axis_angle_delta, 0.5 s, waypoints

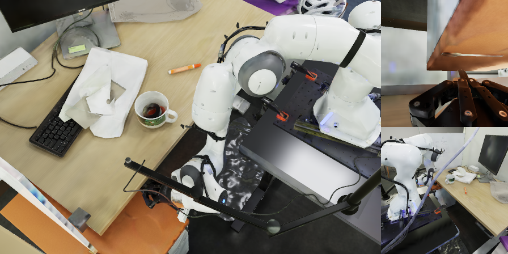R 427 541 -101, 84 24 -49, -26 97 2, 0. Camera -9 835 1183, 30 -41 -86, -81 -59 0

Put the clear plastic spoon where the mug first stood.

position: 1.8 0.8 -1.5; rotation: -0.10 -0.03 -0.99 4.2; gripper: 0.0
